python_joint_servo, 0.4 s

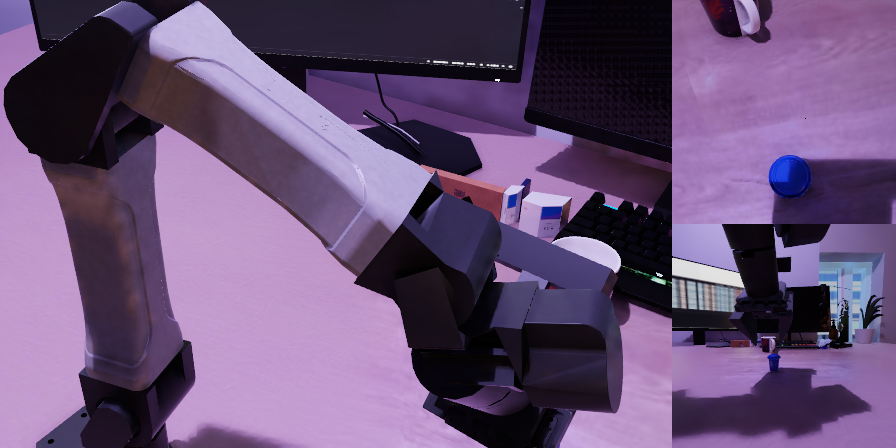R joints -78 90 60 -44 -43 -66, 148 -281 89, 71 -5 -70, -10 -99 -2, 53. Camera -336 -441 611, 70 47 -54, 56 -83 0
arm.servo_j([-1.365, 1.564, 1.044, -0.774, -0.757, -1.147])
arm.gripper.move(0.053)

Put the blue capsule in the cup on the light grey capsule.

arm.servo_j([-1.301, 1.594, 1.003, -0.601, -0.722, -1.031])
arm.gripper.move(0.054)
